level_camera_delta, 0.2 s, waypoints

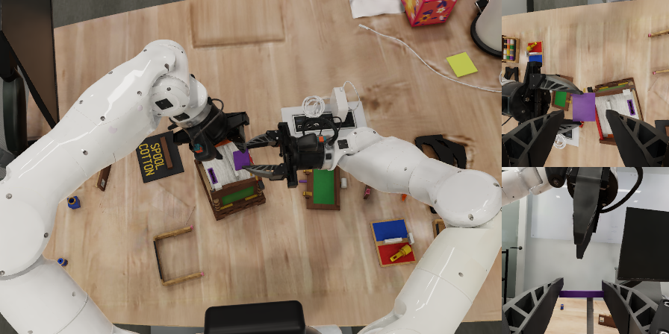R -17 868 405, -97 -17 -15, -14 -5 99, 42. L -52 816 398, 35 94 -6, -93 34 -11, 46. Camera 1169, -1 91 40, 100 1 0

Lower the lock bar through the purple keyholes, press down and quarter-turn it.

R499497501500500501458 L505511499500500500502
